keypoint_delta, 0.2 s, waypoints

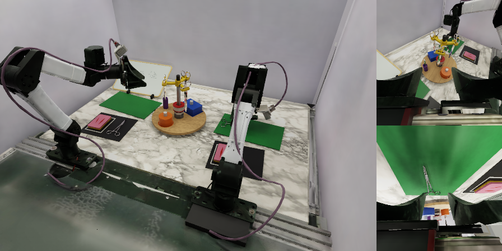R 211 635 903, -17 98 -8, -14 -10 -98, 65. L -195 449 941, 97 7 24, 25 -9 -96, 87. Camera 673, 0 59 80, 100 0 0

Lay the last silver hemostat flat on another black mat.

R496483509501493527498508518 L500500500501500495499501504
